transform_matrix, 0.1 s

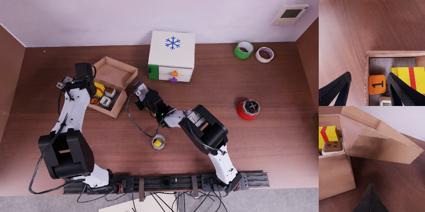R 426 147 67, 67 66 -33, 71 -71 2, 0. L 378 381 131, 25 49 -83, 91 -42 2, 50. Camera 29 34 894, 36 -1 -93, -2 -100 0
right matrix: 0.221 0.708 0.671 0.426 0.252 -0.706 0.662 0.147 0.942 0.022 -0.334 0.067; gripper: 0.000
left matrix: 0.341 0.907 0.248 0.378 0.762 -0.421 0.492 0.381 0.551 0.021 -0.835 0.131; gripper: 0.050

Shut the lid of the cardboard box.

right matrix: 0.228 0.675 0.702 0.443 0.219 -0.738 0.639 0.146 0.949 0.008 -0.316 0.055
left matrix: 0.339 0.916 0.215 0.369 0.759 -0.401 0.512 0.380 0.556 -0.010 -0.831 0.112
